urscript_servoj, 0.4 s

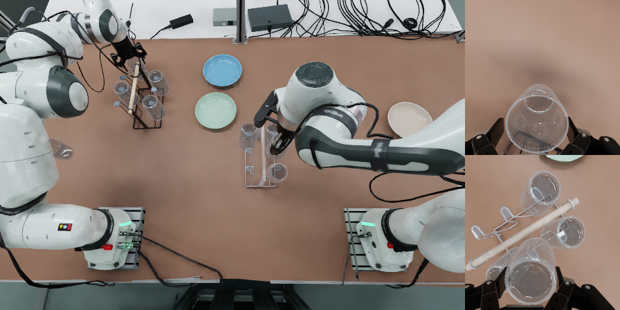R joints 43 -6 13 -135 1 129 -3, 275 -125 226, -1 1 -100, 84 -54 -2, 68. L joints -1 52 3 -69 -4 118 -28, 747 522 78, -3 0 -100, 49 -87 -1, 89. Camera -10 29 936, 32 2 -95, 0 -100 -2
servoj([0.7426, -0.1133, 0.2232, -2.3528, 0.0236, 2.2598, -0.0472]) # right
rq_move(59) # right
servoj([-0.0205, 0.9162, 0.0480, -1.2023, -0.0705, 2.0630, -0.4820]) # left
rq_move(1) # left

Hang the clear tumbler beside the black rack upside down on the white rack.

servoj([0.7424, -0.0317, 0.2307, -2.4214, -0.0196, 2.4182, 0.0001]) # right
rq_move(172) # right
servoj([-0.0111, 0.9768, 0.0420, -1.1022, -0.0789, 2.0162, -0.4793]) # left
rq_move(0) # left
